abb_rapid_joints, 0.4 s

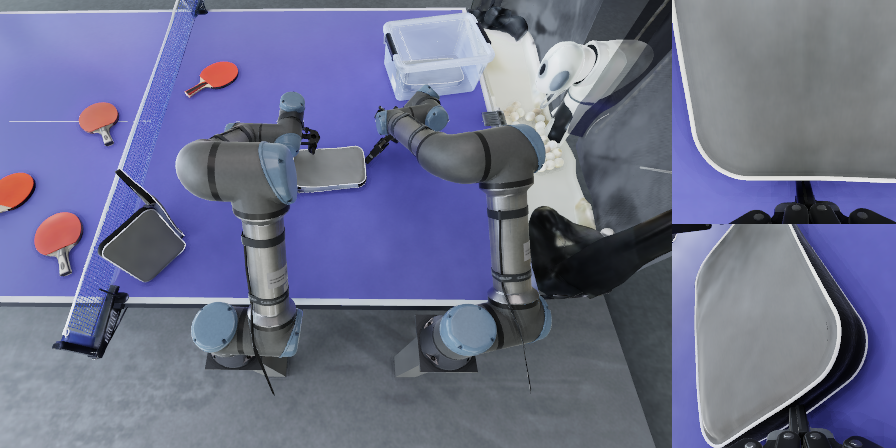R joints -78 -141 -72 -79 136 -57, 652 -97 31, -41 65 -64, 70 -24 -68, 1. L joints -92 -124 -95 -51 100 87, 637 202 23, 0 18 -98, -100 -3 0, 0. Camera -169 -3 1094, 46 2 -89, 1 -100 -1
T_ROB_R: MoveAbsJ [-77.5,-140.5,-72.3,-79.0,136.0,-56.9], vmax, fine, tool0;
T_ROB_R: g_MoveTo 0.9;
T_ROB_L: MoveAbsJ [-91.5,-123.6,-95.2,-51.2,100.3,86.6], vmax, fine, tool0;
T_ROB_L: g_MoveTo 0.1;

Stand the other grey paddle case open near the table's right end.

T_ROB_R: MoveAbsJ [-76.6,-135.3,-80.5,-65.8,134.9,-54.7], vmax, fine, tool0;
T_ROB_R: g_MoveTo 0.5;
T_ROB_L: MoveAbsJ [-90.7,-119.4,-103.0,-38.5,96.9,87.7], vmax, fine, tool0;
T_ROB_L: g_MoveTo 0.0;
